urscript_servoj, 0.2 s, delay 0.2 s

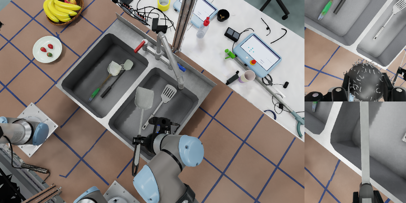R joints 80 -91 94 -70 -69 -47, 417 -215 302, -30 42 -86, 45 -73 -52, 20. L joints -60 -90 -51 -144 62 -6, 422 320 589, 3 -52 -85, 63 -65 42, 40. Camera 492 -229 976, 13 12 -98, 64 -77 -1
servoj([1.3880, -1.5832, 1.6391, -1.2175, -1.2061, -0.8176]) # right
rq_move(196) # right
servoj([-1.0477, -1.5775, -0.8982, -2.5207, 1.0906, -0.0978]) # left
rq_move(141) # left

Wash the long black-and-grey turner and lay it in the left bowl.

servoj([1.4497, -1.6515, 1.6891, -1.3457, -1.2810, -0.7059]) # right
rq_move(254) # right
rq_move(255) # left
